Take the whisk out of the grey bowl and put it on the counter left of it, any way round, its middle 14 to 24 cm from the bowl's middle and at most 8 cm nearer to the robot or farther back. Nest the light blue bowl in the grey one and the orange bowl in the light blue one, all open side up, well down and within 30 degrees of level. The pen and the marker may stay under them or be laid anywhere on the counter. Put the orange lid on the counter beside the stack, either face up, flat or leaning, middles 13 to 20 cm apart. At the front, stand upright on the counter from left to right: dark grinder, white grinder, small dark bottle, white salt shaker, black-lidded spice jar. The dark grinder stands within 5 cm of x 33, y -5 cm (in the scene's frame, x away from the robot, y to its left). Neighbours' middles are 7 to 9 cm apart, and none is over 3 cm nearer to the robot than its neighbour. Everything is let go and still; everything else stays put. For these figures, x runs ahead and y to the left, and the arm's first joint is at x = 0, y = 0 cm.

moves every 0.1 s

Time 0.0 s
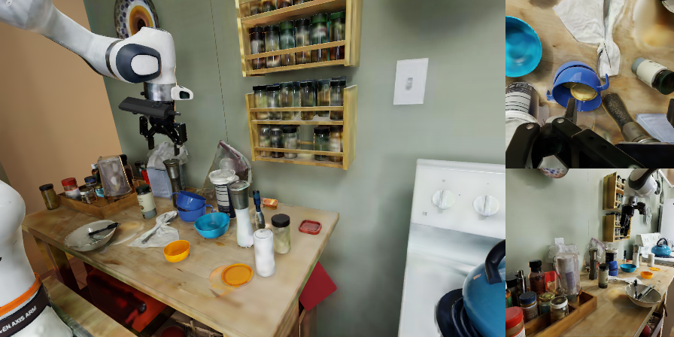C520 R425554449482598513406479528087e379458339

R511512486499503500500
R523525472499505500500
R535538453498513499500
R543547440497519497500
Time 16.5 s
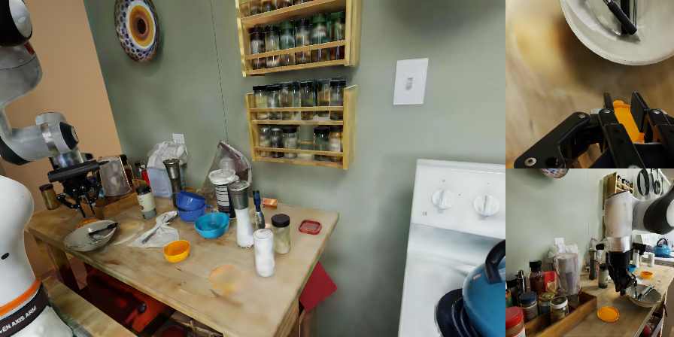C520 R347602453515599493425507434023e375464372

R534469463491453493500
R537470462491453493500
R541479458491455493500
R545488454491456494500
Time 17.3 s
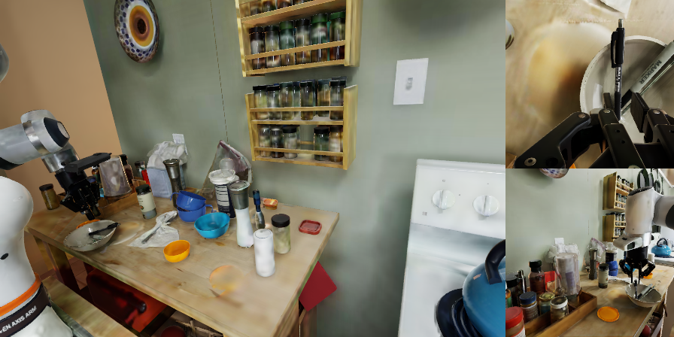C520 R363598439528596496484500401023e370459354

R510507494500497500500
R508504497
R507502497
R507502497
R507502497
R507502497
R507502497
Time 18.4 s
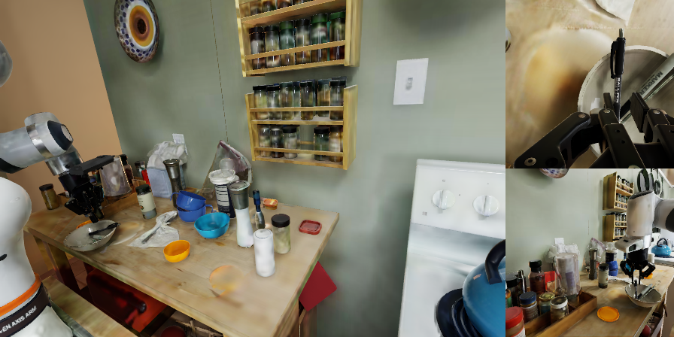C520 R365600438528596496486500401023e370459354

R499498499
R499498499
R499498499
R499498499
R500498499
R500498499
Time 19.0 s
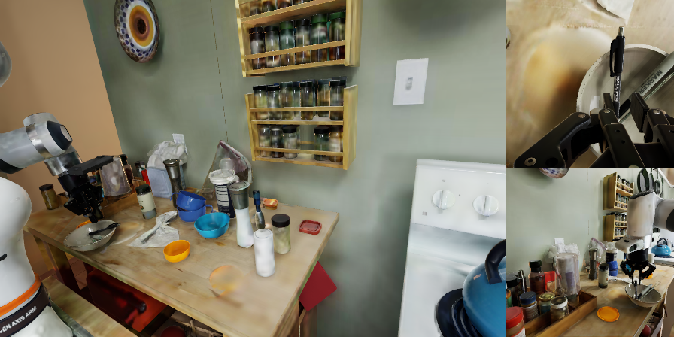C520 R365600438528596496487500401023e370459354

R501498499
R501498499
R505516498
R508533496501499499500
R509537496
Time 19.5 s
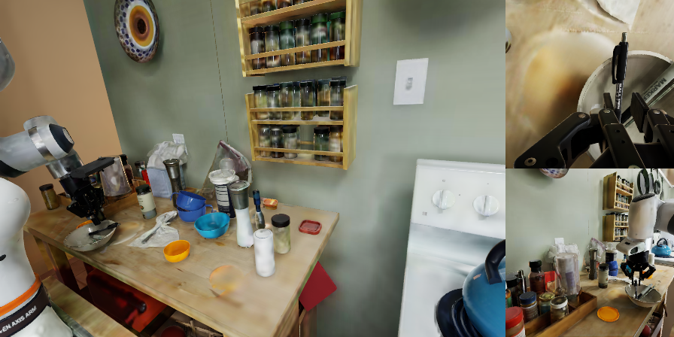C520 R367603437530595498489501401023e371460356

R505536496
R500526499499503502500
R498516502499503502500
R498509503500503501500
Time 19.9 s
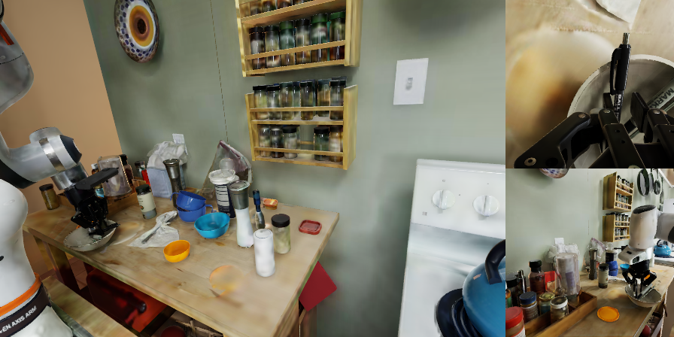C520 R368610435529596497490500400023e374461363

R498505505500503500500
R499503505501503500476
R499503505501503500476
R499503505501503500480
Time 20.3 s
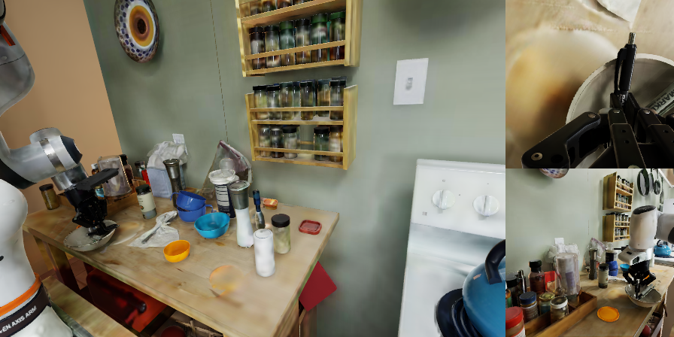C520 R368611435529596497490500400009e374461363

R499503505500503500490
R499503504500503500492
R499503504500503500492
R499503504500503500492
R499503504500503500492
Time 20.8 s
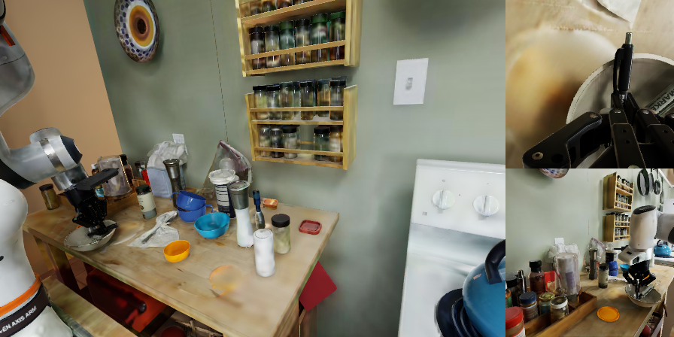C520 R368611435529596497490500401008e374461363

R499503504500503500492
R499503504
R499503504
R498486502
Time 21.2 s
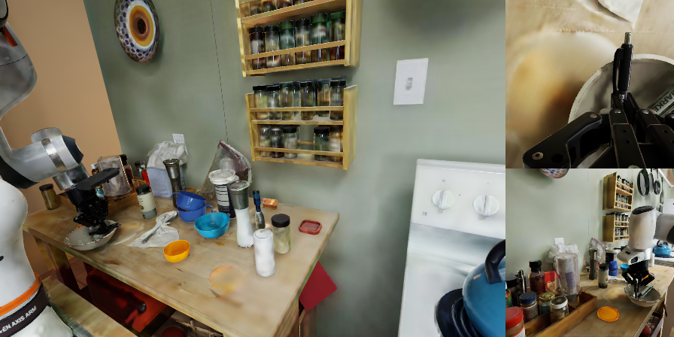C520 R368611437528596497488501401008e375461363

R497470501
R497462499
R499457497
R501465495500498498492
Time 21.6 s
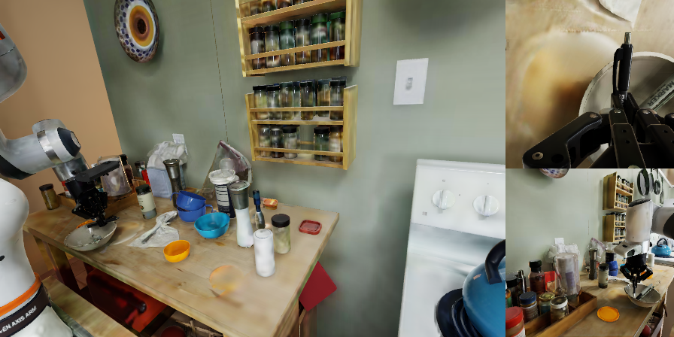C520 R367604439527596496485500401008e373460359

R501475493500497498492
R501485491499498498492
R501491490
R501494489
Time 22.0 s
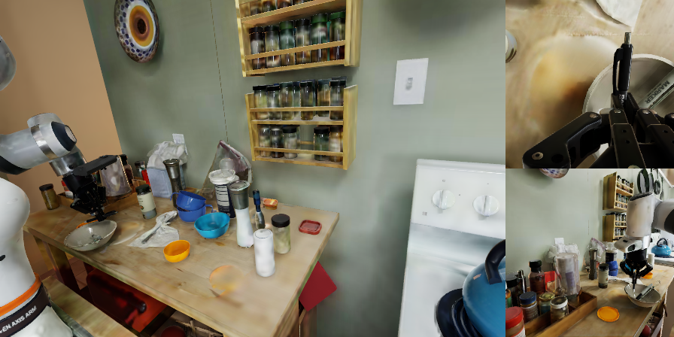C520 R368600439528596498486502401008e371459355

R501494490
R501494490
R500494490
R500494490
R500494492
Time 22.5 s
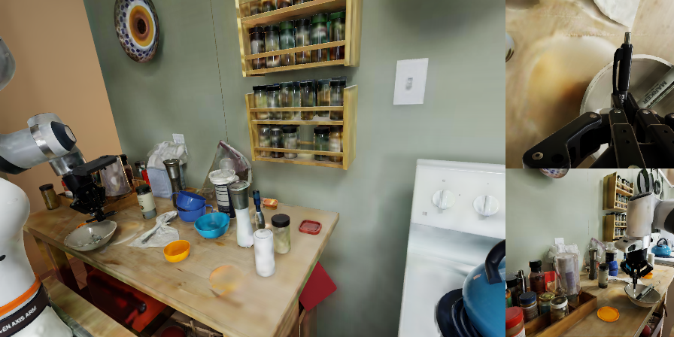C520 R368600438528596497486501401008e371459354

R501494492
R501494492
R501495493
R501495493
R501495493
R501495493
R501495493
R500495494
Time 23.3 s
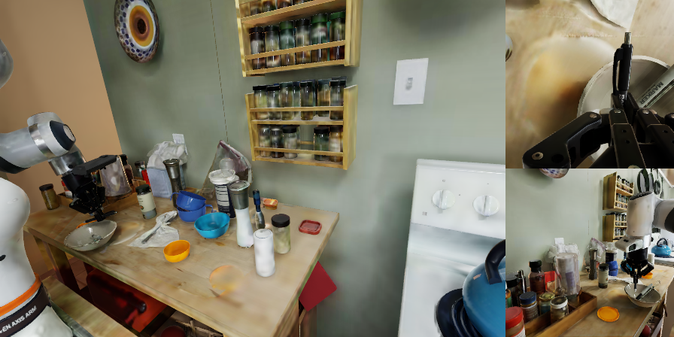C520 R368600438528596496486500401008e370459354

R500496495
R500498497
R500499498
hold
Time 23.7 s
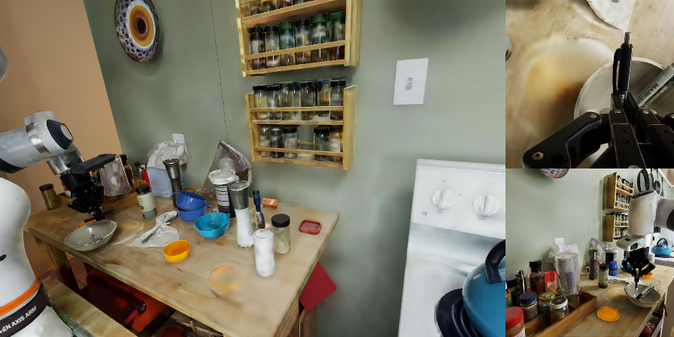C520 R368599437529596497487500401008e369459351

hold
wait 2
R499492506
R499483513
R498486535500500501492
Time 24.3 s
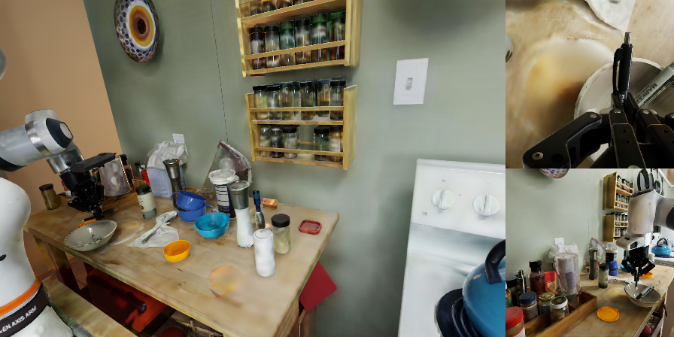C520 R368597438529596497487500401008e370459352

R497492555501501502492
R497511573502509511492
R500531584503517519492
R503548580504522524492
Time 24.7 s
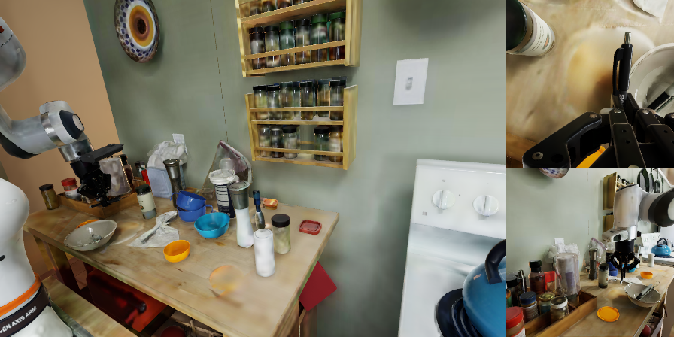C520 R367595454521598499481503402008e374461361

R501559572504524526492
R498560552503519520492
R495556537502514514492
R493545522501509508492
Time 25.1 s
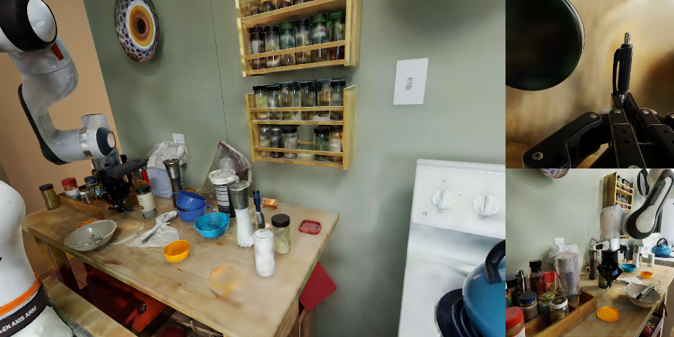C520 R368609467502600499465500406008e384467379

R494535513501505503492
R496525510501503501492
R498519510
R499515511502503500492
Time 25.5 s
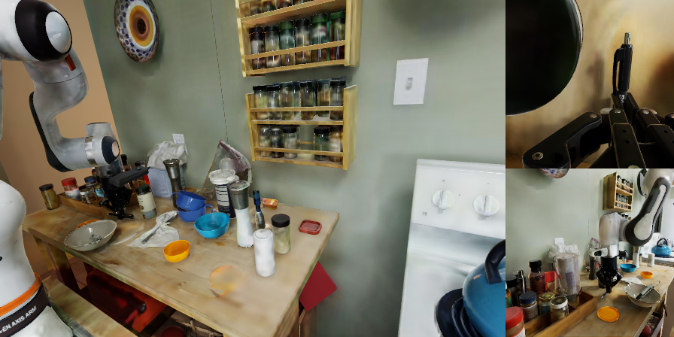C520 R366615467500600499464499407008e387470384

R501513511502503500492
R501512510502503500492
R501511510
R501511510502502500518
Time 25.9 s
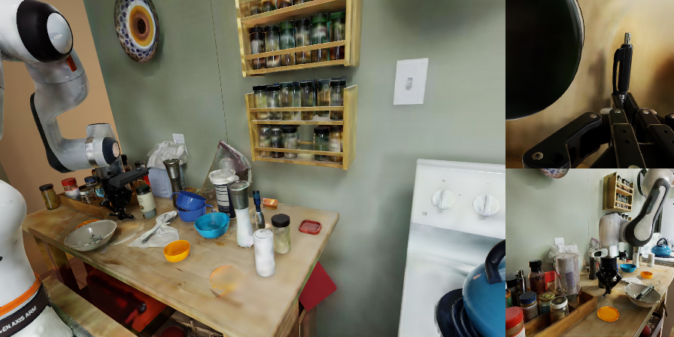C520 R366615467500600499464499407008e387471385

R501511510501502500518
R500511510501502500517
R501510510501502500508
R501510509
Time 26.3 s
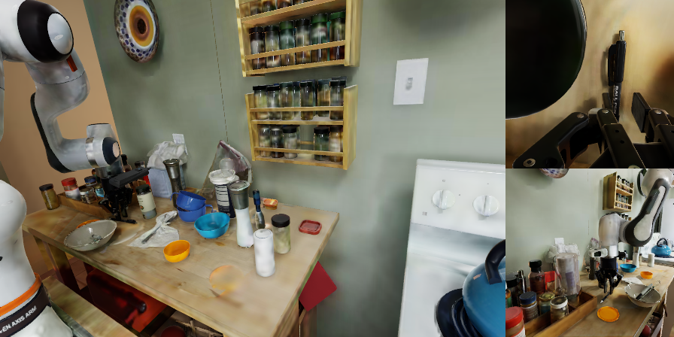C520 R366615467500600499464499407026e387471385

R501510509
R501510508
R501510508
R501510508
R501510508
R501510508
R500510508
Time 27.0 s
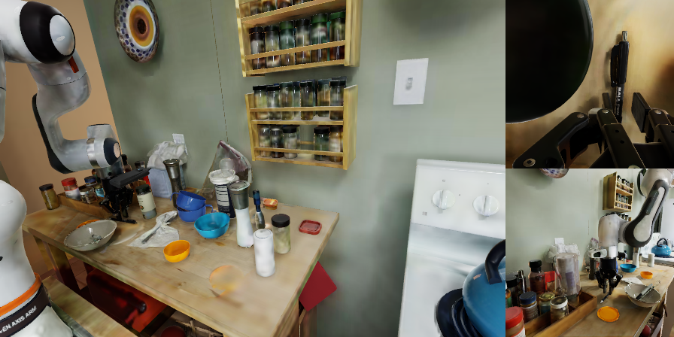C520 R367616468500600499464499407026e387472386

R500508507
R499505504
R499502503
R500500502
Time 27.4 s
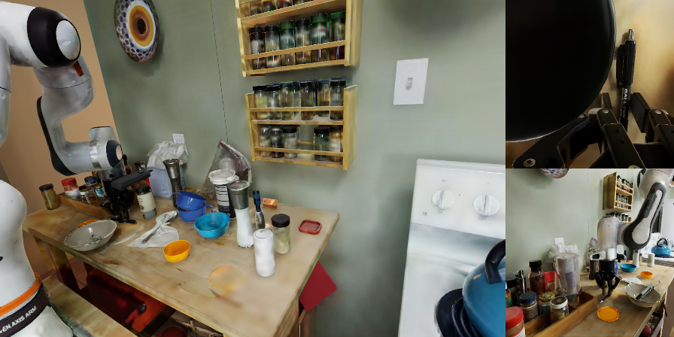C520 R366618469499600499463499407026e388473388

R500499502
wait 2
R500477501
R500455501
R500431495
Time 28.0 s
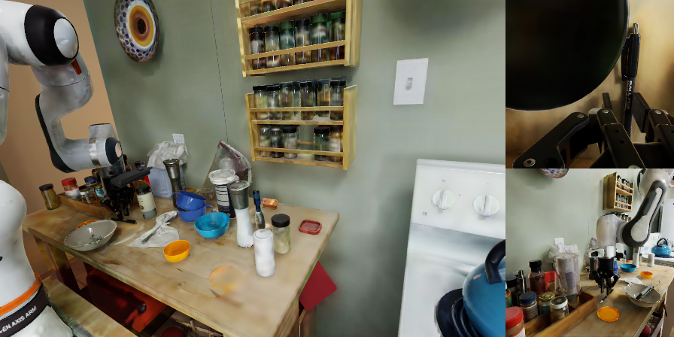C520 R366614471499600501462500408026e387471385

R500413487
R500410469499500497510
R499414454498501496510
R497439433494508492507
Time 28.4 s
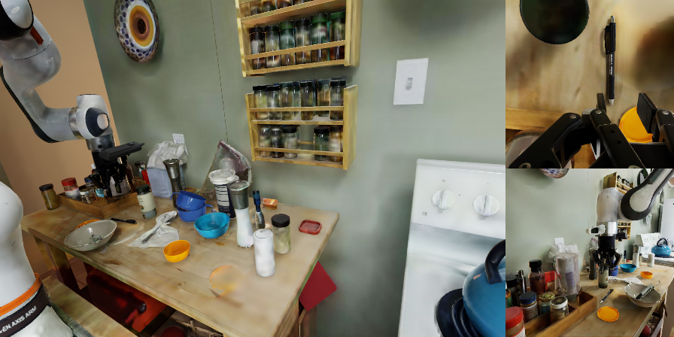C520 R364589468500600500459500409036e379463368

R496462417492515488500
R498489402489523484500
R499505393487529481500
R513512393487529481500
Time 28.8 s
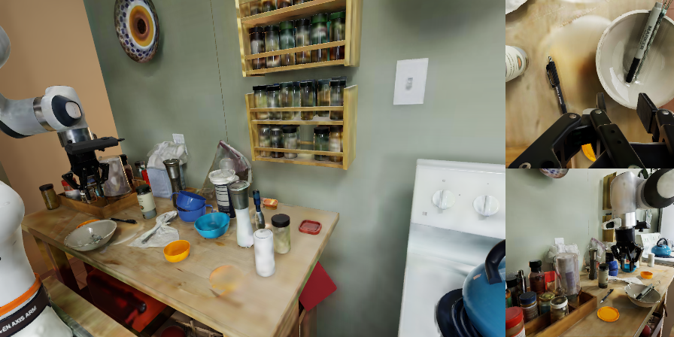C520 R361585444513598487441497419036e369459351

R527512398489528482500
R538514415494519488500
R543515428497511494500
R535517444500505497500
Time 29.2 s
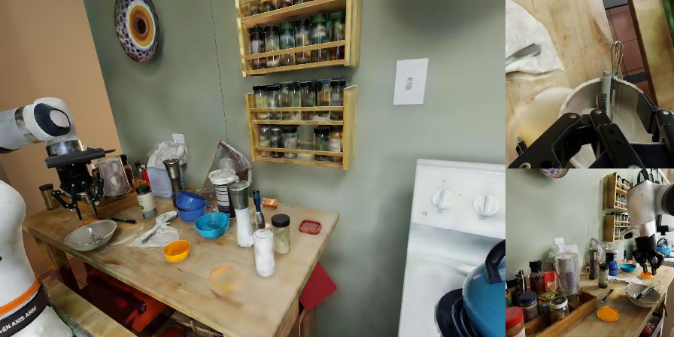C520 R369589423521595476428499431036e363459340

R527519458
R515517474
R508515484
R504509490
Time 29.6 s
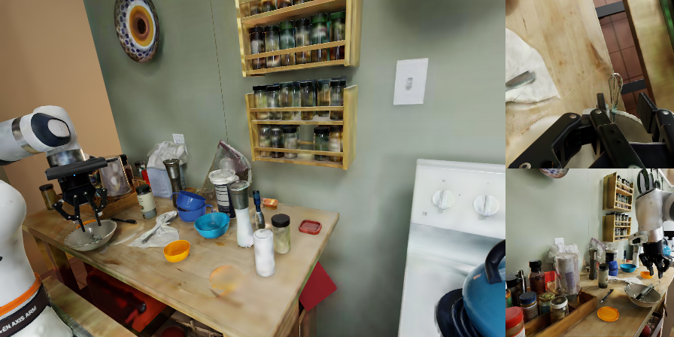C520 R375594415523594476426501433036e362460335

R503505493
R502503494
R502502494
R502502494
R502502494
R502502494
R502502494
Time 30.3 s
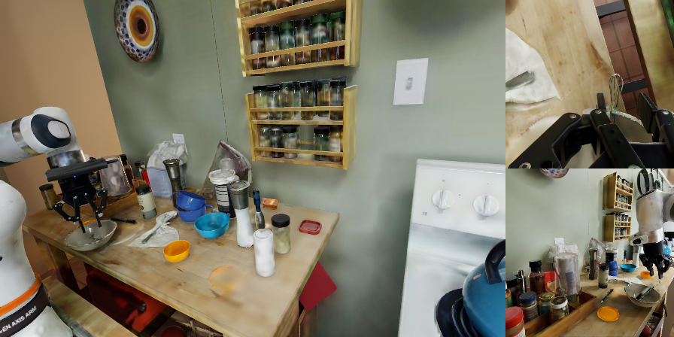C520 R375595414523595477426501433036e362460335

R502502494
R502501495
R503500497
R502499499
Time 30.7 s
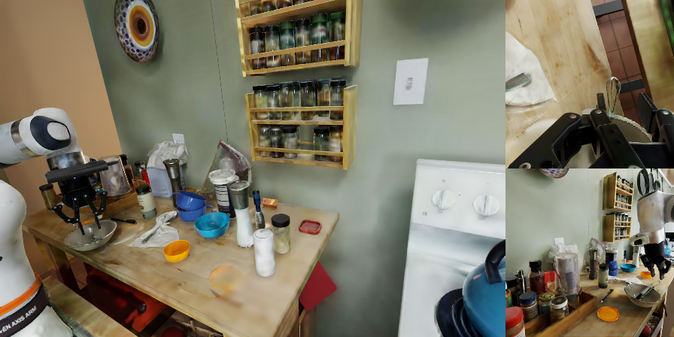C520 R375596413522595476426500433036e362460334

R502499499
hold
hold
hold
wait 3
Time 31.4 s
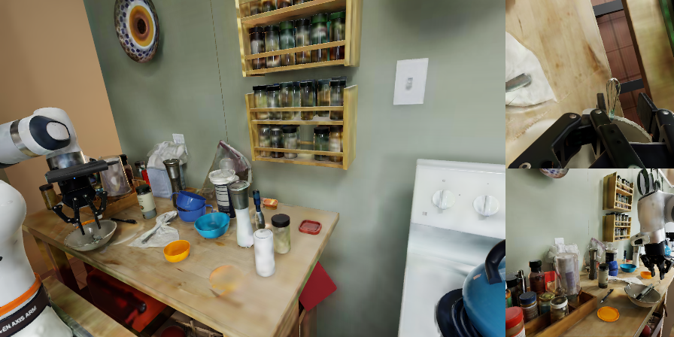C520 R376596413522595477426500432036e361460333

hold
hold
hold
hold
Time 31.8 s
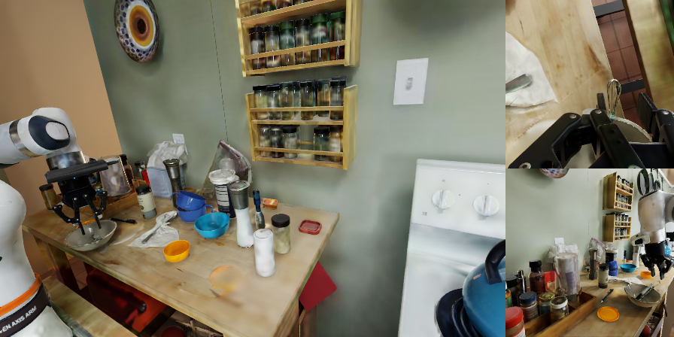C520 R376596413522595477426501432036e361461333

hold
R503516498
R507532495
R507535493
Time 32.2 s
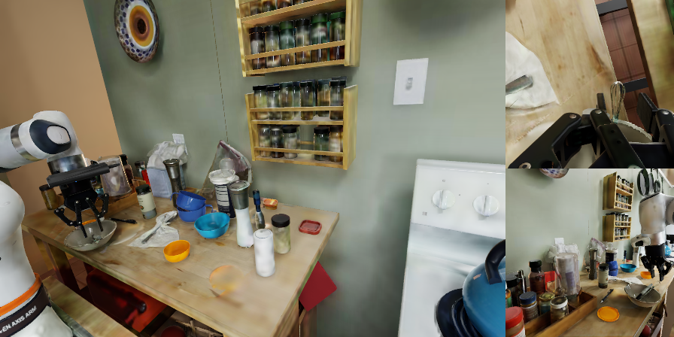C520 R377599412522595479427502432036e361460335

R505531493
R502521497
R500514500
R499508501
